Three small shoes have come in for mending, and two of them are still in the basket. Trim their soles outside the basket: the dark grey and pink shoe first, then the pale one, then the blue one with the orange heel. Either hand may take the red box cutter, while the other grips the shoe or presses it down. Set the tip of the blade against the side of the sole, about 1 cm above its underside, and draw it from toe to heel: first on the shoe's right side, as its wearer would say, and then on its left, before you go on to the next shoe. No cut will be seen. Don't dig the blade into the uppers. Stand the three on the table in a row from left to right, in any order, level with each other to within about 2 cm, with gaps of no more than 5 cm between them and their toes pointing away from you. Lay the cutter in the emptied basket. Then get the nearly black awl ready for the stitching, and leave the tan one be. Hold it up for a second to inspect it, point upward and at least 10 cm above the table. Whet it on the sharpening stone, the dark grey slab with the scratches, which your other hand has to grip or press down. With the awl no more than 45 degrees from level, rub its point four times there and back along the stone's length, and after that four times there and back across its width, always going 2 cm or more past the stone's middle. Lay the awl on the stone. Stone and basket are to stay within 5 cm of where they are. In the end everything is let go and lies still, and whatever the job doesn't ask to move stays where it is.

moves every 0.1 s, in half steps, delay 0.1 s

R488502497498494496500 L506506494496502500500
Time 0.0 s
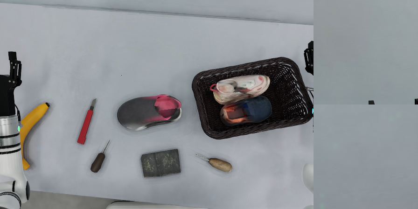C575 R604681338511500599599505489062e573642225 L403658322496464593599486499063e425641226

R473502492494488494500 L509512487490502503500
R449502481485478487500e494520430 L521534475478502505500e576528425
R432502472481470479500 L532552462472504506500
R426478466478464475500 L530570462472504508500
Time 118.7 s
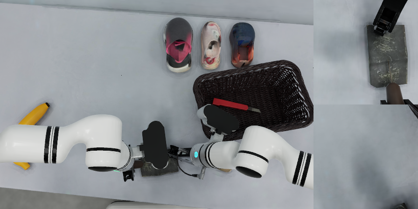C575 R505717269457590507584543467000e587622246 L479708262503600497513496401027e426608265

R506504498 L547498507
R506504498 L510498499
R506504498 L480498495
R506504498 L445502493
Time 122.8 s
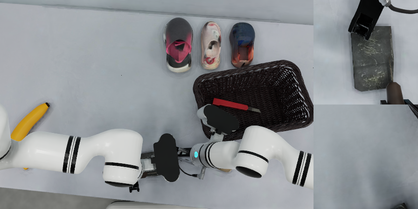C575 R505717269457590507584543467000e587622246 L479709256496600496513497401027e432611265

R506504498 L490500565502500502490
R506504498 L489500557
R506504498 L494500540
R506504498 L500500506498498502490
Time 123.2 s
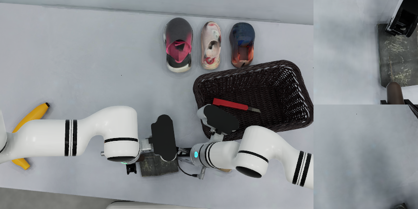C575 R505717269457590507584543467000e587622246 L477710267495600497513498401027e432609266

R506504498 L505498480
R506504498 L513500449
R506504498 L512500435
R506504498 L511502441
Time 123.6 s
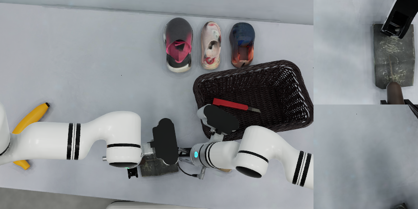C575 R505717269457590507584543467000e587622246 L478709262494600497515498401027e433610265

R506504498 L507502457500504502490e513522491
R506504498 L502502494
R506504498 L499500518
R506504498 L493500551500498502490
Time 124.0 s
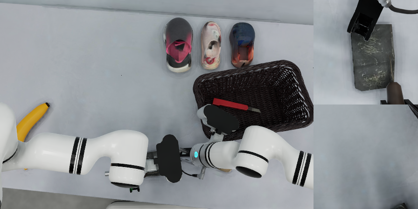C575 R505717269457590507584543467000e587622246 L479710256493600497512497401027e434613264

R506504498 L490500565
R506504498 L491500557
R506504498 L492498541
R506504498 L500498506498500502490
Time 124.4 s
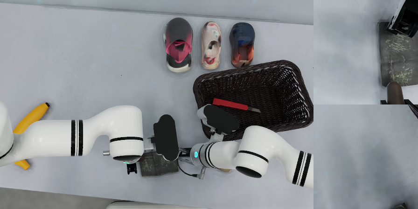C575 R505717269457590507584543467000e587622246 L476710267492600497513498401027e434611265

R506504498 L505500480
R506504498 L513500447
R506504498 L512500433
R506504498 L511502443498502502490
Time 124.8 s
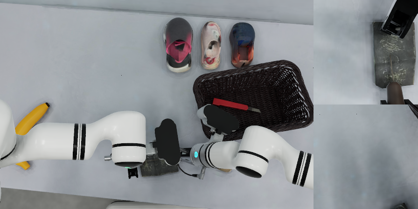C575 R505717269457590507584543467000e587622246 L478710260491600496514498401027e435611265

R506504498 L508502459
R506504498 L502502494
R506504498 L497500520
R506504498 L491500551500500502490
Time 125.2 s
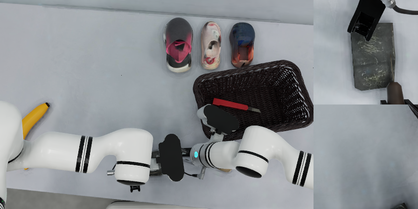C575 R505717269457590507584543467000e587622246 L478710256490599495513497401027e436613265

R506504498 L490500565
R506504498 L491500557
R506504498 L494498540502498502490
R506504498 L502498504
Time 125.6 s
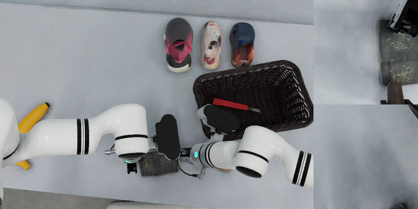C575 R505717269457590507584543467000e587622246 L476711267489599496513497401027e436611265

R506504498 L507500478
R506504498 L511502449498502502490e507522490
R506504498 L510502435e511526487
R506504498 L514500439
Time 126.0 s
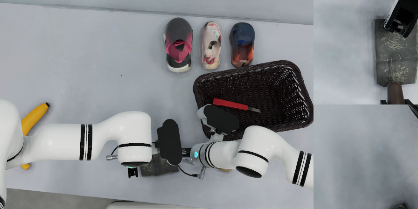C575 R505717269457590507584543467000e587622246 L477711262487599496514498401027e437612265

R506504498 L507500457
R506504498 L502502494
R506504498 L495502520498502502490
R506504498 L491500549
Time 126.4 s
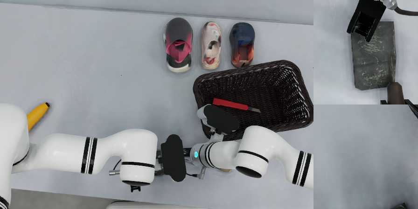C575 R505717269457590507584543467000e587622246 L478711257487599495512497401027e438614264

R506504498 L490500567
R506504498 L491500557502498502490
R506504498 L492498541
R506504498 L502498504
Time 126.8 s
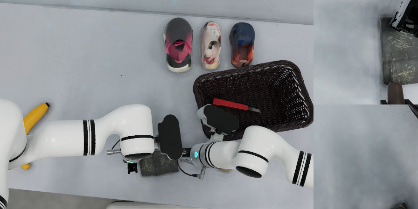C575 R505717269457590507584543467000e587622246 L476711267486599496513498401027e438612265

R506504498 L507500480500500502490
R506504498 L509502451
R506504498 L512500437
R506504498 L511500445
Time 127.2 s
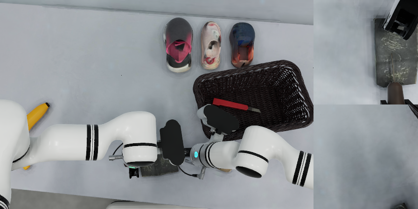C575 R505717269457590507584543467000e587622246 L477711262485599496514498401027e439613265

R506504498 L508502459498502502490
R506504498 L503502480
R506504498 L504500492
R506504498
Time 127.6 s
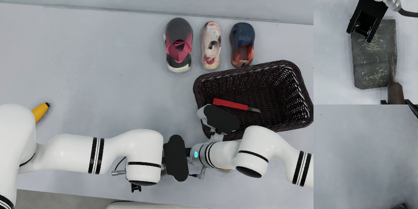C575 R505717269457590507584543467000e587622246 L478711255484599495513497401027e441615264

R506504498
R506504498
R506504498
R506504498
R506504498
R506504498
R506504498
R506504498
R506504498
R506504498
R514490497 L500496500
R522474497 L500490500
R534442500 L506488506502500494490
R544416499 L513488513503500490490
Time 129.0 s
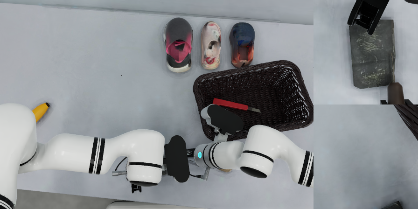C575 R508713268458591506585541466000e591619246 L479710255485599495512497401027e441614264

R562406494e569442476 L525500523505498482490
R570404492e572436466 L538510530506498474490
R561424488 L534512530504498474490
R550440493 L530512526505498478490
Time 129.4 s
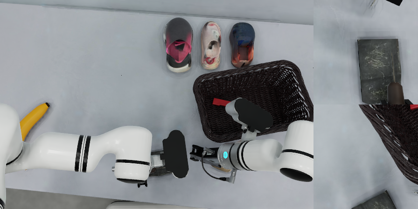C575 R519695266458590506584542467000e602608242 L485710259499600499512499401027e435614263

R536452494 L521512521505498484490
R530462496 L517514513503500486490
R522470497 L506514508502500492490
R518476497 L498514504
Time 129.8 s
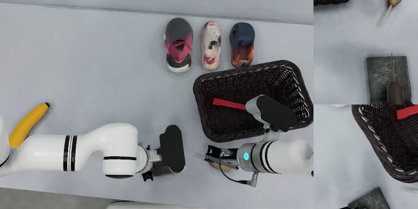C575 R526686265458591506584542466000e608599239 L490713263512599501512500401027e430616262

R512482497 L498512500
R508486500 L500512498
R502492500 L500508498
R500496500
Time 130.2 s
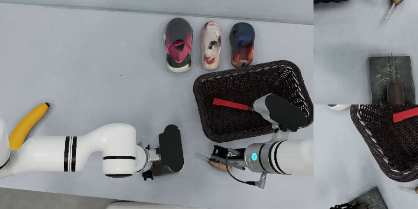C575 R528683265458591507585541466000e610596238 L490715263512599502512500401027e430617261

hold
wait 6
L500500500500500500514
L500498500500500500512
L500486500500500500509
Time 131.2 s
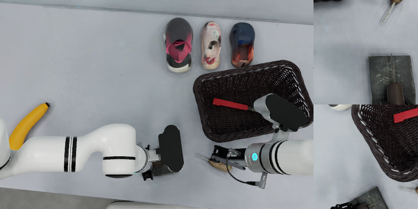C575 R528682265458591507585542467000e610596237 L490715263512599502512500401032e429617261

L500474500
L494452506
L490436507
L465432514
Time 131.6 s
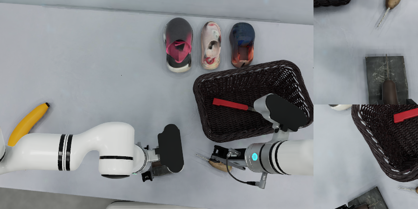C575 R528682265458591507585542467000e610596237 L490708263512599501512499401037e427614262

L441432518
L419436525
L413438525
L421446523
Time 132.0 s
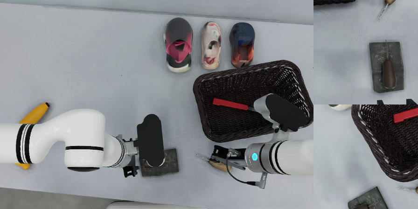C575 R528682265458591507585542467000e610596237 L476693266513599501511500401037e415603263

L433454518
L451468513
L465478510
L482488505
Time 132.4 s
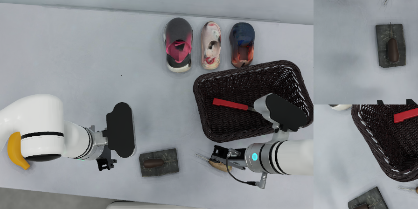C575 R528682265458591507585542467000e610596237 L467686268512599501512500401037e405596260

L494496502
hold
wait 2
R500500500500500502540
R500500500500500502540
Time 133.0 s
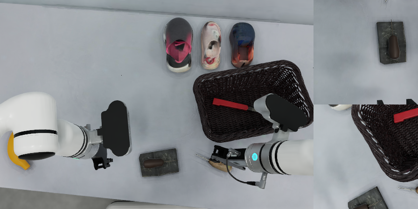C575 R528682265458590507585542467005e610596237 L465685269512599501512500401037e404595259

R500500500500502500540
R500500502500500500521
R498500500502498500508
hold
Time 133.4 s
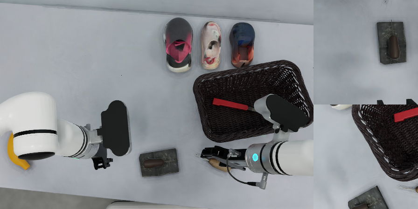C575 R528682265458590507584542467049e611596237 L465685269512599502512500401037e404595259

hold
hold
hold
hold
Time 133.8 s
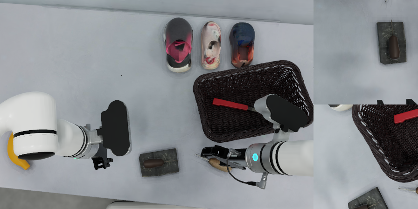C575 R528682265458590507585542467049e611596237 L465685269512599502512500401037e404595259

hold
hold
hold
hold
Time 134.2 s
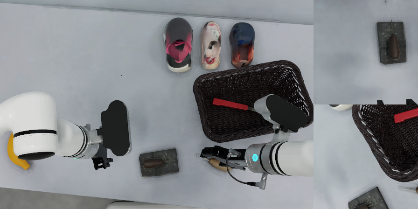C575 R528682265458590507585542467049e611596237 L465685269512599502512500401037e404595259

hold
hold
hold
hold
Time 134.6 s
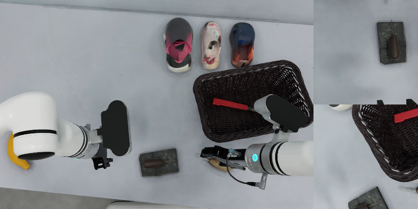C575 R528682265458590507585542467049e611596237 L465685269512599502512500401037e404595259

hold
hold
hold
hold
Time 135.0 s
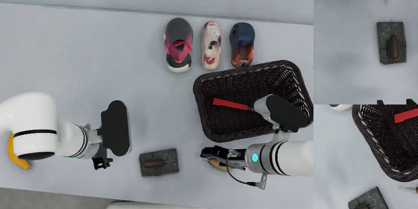C575 R528682265458590507585542467049e611596237 L465685269512599502512500401037e404595259

done
